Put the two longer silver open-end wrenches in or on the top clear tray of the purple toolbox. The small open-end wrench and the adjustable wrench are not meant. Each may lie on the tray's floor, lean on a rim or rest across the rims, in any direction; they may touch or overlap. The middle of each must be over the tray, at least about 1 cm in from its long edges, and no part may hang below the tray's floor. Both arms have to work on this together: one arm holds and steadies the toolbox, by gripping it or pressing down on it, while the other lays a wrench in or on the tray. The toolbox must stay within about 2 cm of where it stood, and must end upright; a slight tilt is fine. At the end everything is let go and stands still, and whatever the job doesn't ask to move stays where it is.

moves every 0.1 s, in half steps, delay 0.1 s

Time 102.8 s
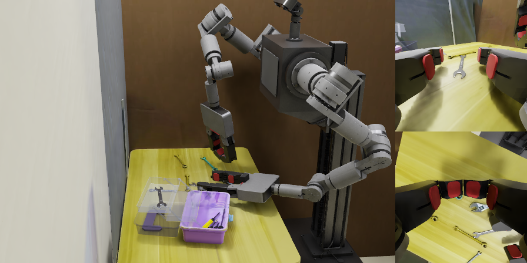C520 R532718745518597518552507415000e513571781 L511718695415513551552506585106e654658618

Re505490496 L503500503
L503502503
L503502503
hold
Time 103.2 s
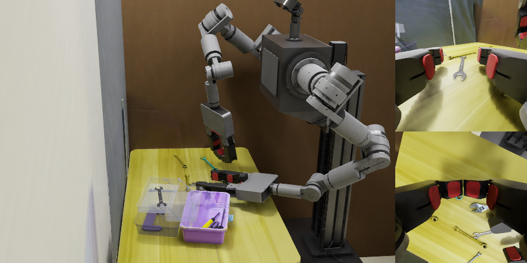C520 R532718746518597519552507415000e513570780 L511718695415512551552505585106e653659619

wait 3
L500502500
L502504499
L500504500
L500506500
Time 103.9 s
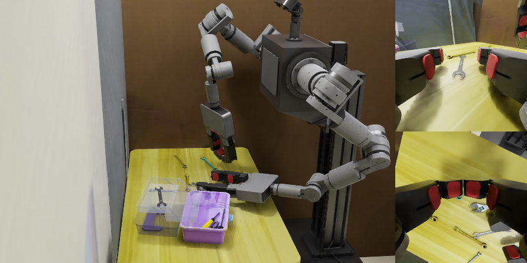C520 R532718746518597519552507415000e514570780 L511719696415513551552505585106e653659618

L500506500
L500506500
L500504500501500502500e492508488
Le493508485
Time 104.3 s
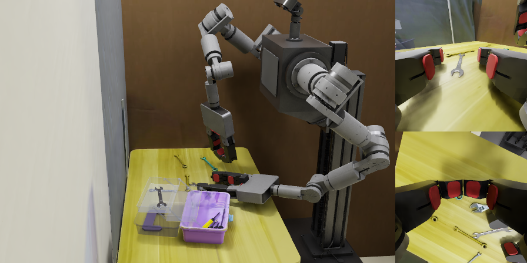C520 R532718746518597519552507415000e514570780 L512720696415513552552505585106e653659618

L499506498
L501506502
L500506500
L500504500
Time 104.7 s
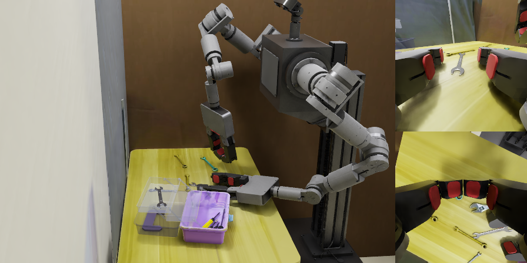C520 R532718746518597519552507415000e514570780 L512721696415513552552505585106e652660617

L500504500
L500504500
L500504500e494506487
L499504498e493506485
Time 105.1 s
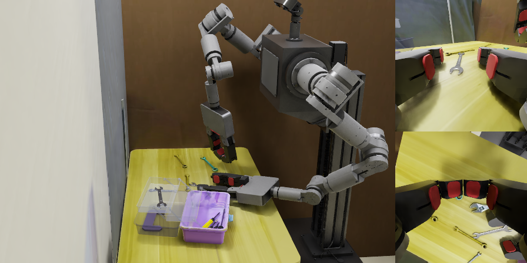C520 R532718746518597519552507415000e514570780 L512722696415512552552505585106e651661616

L499506496
L500506500
L500506500
L500504500
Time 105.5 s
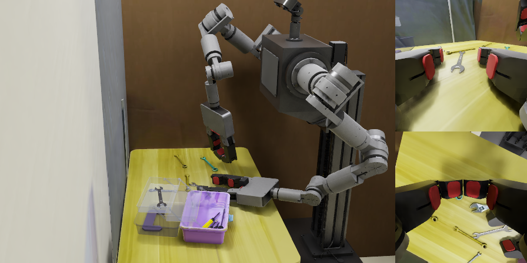C520 R532718746518597519552507415000e514570780 L512723696415513552552505585106e650662615

L500504500
L500506500
L500506500e493506490
Le494506487
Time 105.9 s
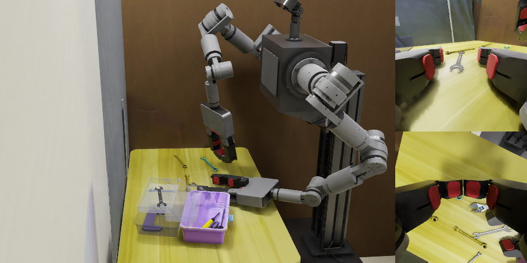C520 R532718746518597519552507415000e514570780 L512723696415512552552505585106e650662615

L500504500
L500506500
L498506499
L500500500
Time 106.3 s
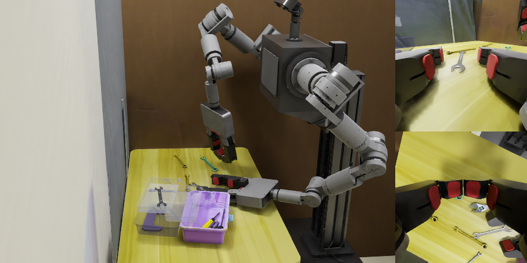C520 R532718746518597519552507415000e514570780 L511723696415511551552505585106e649663614

L500500500
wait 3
L500502500
hold
hold
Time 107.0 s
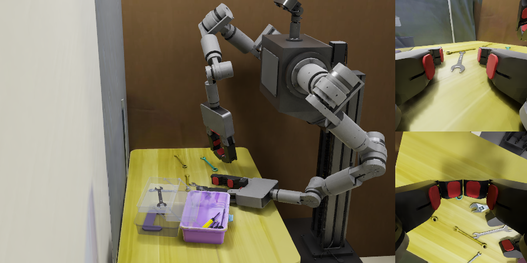C520 R532718746518597519552507415000e514570780 L511723696415511551552505585106e649663614

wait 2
L500502500500500500460
L500500500500500500460
L500500500500500500477
L500502500500500500473
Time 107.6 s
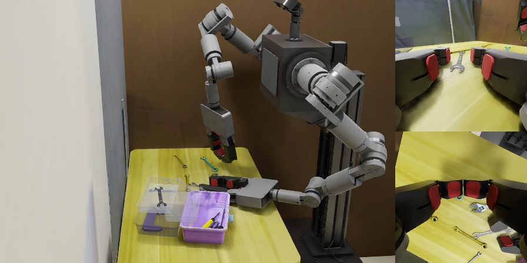C520 R532718746518597519552507415000e514570780 L511723697415511552552505585058e648663614

L500502500500500500465
L500502500500500500469
L500504500
L500504500
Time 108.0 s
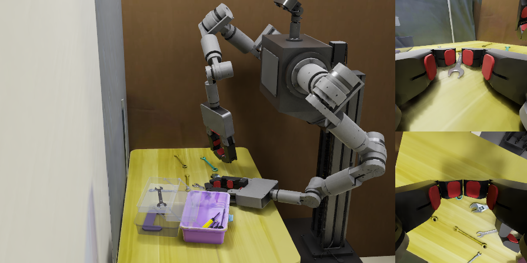C520 R532718746518597519552507415000e514570780 L511724697415511552552505585002e648663613

L500504500e493506490
L500504500e492506488
L499504498
L499504498
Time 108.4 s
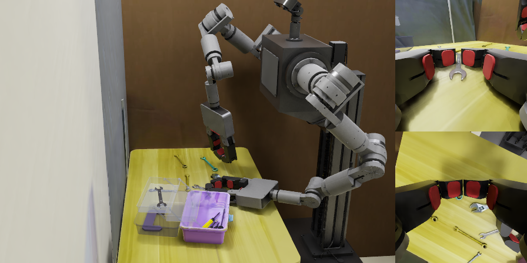C520 R532718746518597519552507415000e514570780 L511724697415511552552505585001e647664612

hold
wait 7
L500496500
L500488500
L502462499
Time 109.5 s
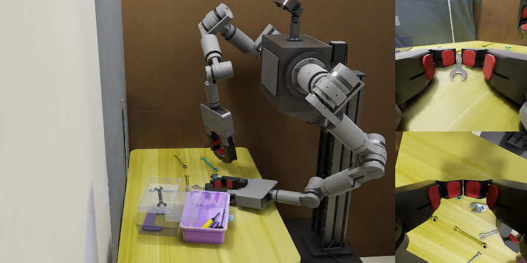C520 R532718746518597519552507415000e514570780 L511724696415511551552505585001e648664612

L502438501
L502460501
L502492501
hold
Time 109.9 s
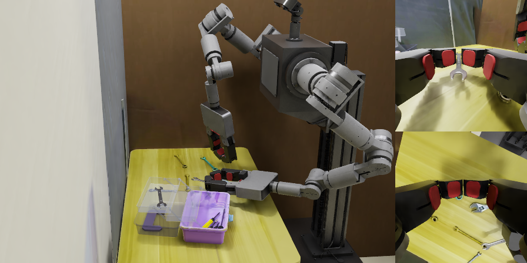C520 R532718746518597519552507415000e514570780 L510715696415511551552505585001e652661612

hold
hold
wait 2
L499484504500504500499
L500470508499510498499
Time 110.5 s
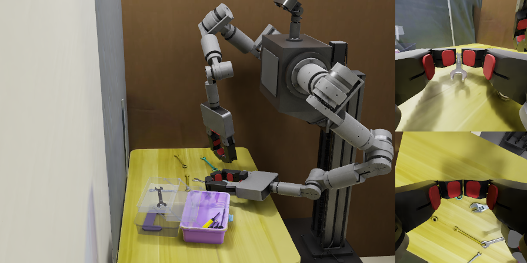C520 R532718746518597519552507415000e514570780 L511716696415512552553505585001e652661610

L501456510500518500499
L500446515500522500499
L497446511498526501499
L494448508501530502499
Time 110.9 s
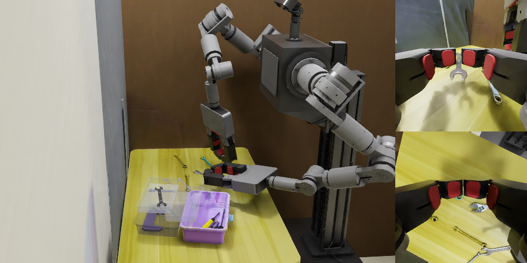C520 R532718746518597519552507415000e514570780 L511706699423513563564505577001e649662596

L489452503501528504499
L486454496501526502499
R501500489 L482458489501526502499
R499500477 L478462482501524502499
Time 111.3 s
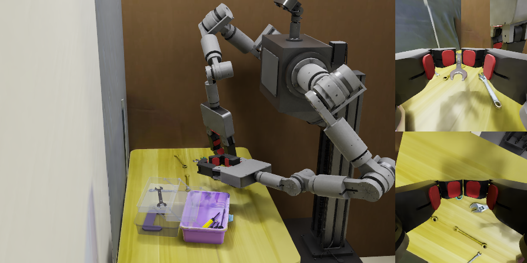C520 R532718745518597519552507415000e514571779 L509696699438511577578505562001e630663571

R497502463500498500500 L472464471500520500499
R496504453 L471466465498518501499
R497514455500498500500 L465470452496514499499
R497524457 L457472442496512499499
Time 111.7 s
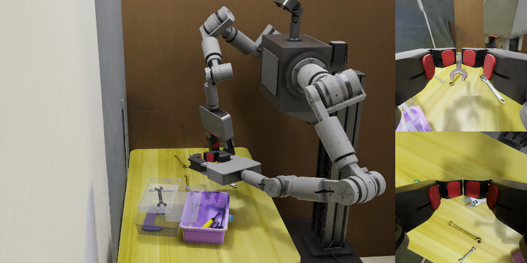C520 R531718736517597518552506415000e515574774 L503688692450511586586506550001e606654551

R500532471 L454478432495510497499
R500538487 L450482423493508498499
R500530494 L448486418493506498499e451424463
R499522496 L445488414493506498499e461434474
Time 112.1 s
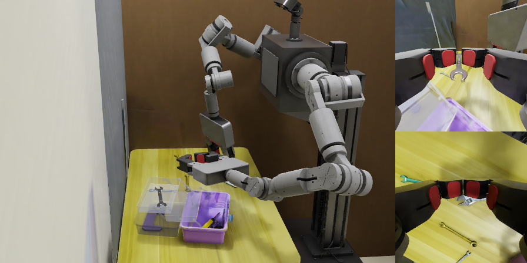C520 R531725732518597518553506415000e514584771 L493684677456516588590505544001e590637539

R499512498 L448490418493506498499
L448490420494506500499
L447490422496508499499
L450492425496510499499
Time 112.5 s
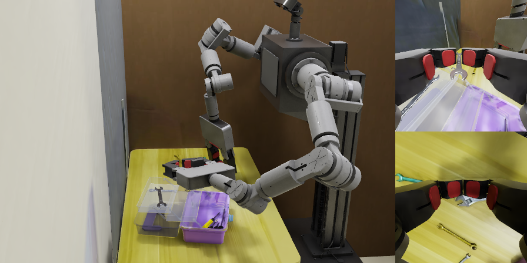C520 R531727731518597518553506415000e513587771 L482683659460521589592505540001e581626536

L452492431496510501499e458508519
L458494437498512501499e456520528
L464500444495510497499
L468496451495506497499
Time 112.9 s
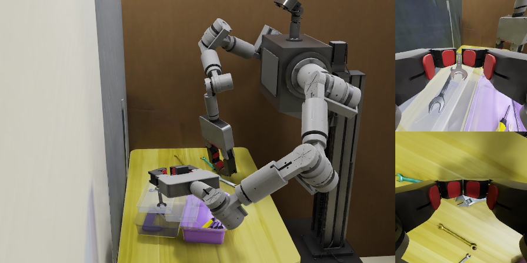C520 R531727731518597518553506415000e513587771 L472683644467524591594505533001e571626539

L475498459496504499499e470506519
L481498470496502499499e480510517
L492500486
hold
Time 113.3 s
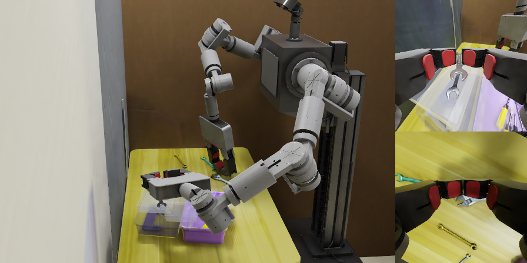C520 R531727731518597518553506415000e513587771 L467684636470528591595505530001e565626543

hold
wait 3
R500502500
R501504502
R500504500
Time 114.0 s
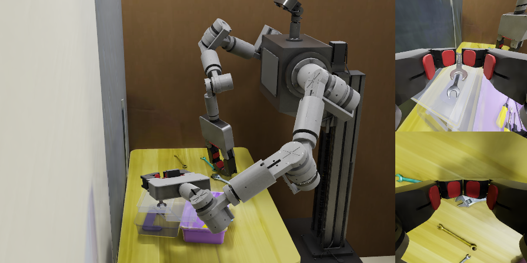C520 R531727731518597518553506415000e513588771 L467684636470528591595505530001e564626543

R500504500
R500504500
R500504500
R500504500
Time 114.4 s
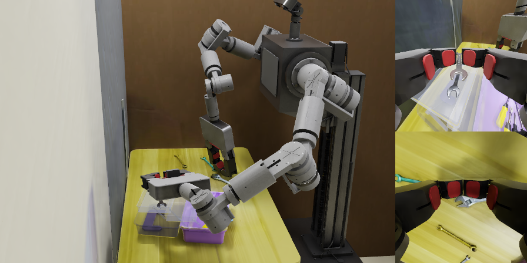C520 R531728731518597518553506415000e513588771 L467684636470528591595505530001e564626543

R500504500
R500504500
hold
R500504500
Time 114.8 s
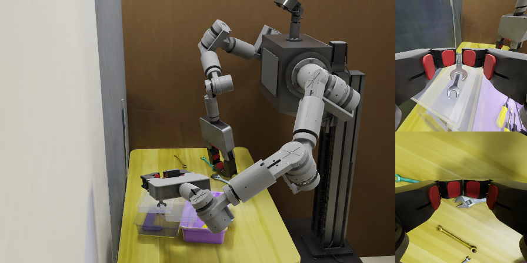C520 R531729731518597518553506415000e513589771 L467684636470528591595505530001e564626543

R500504500
R500504500
R500504500
R500504500
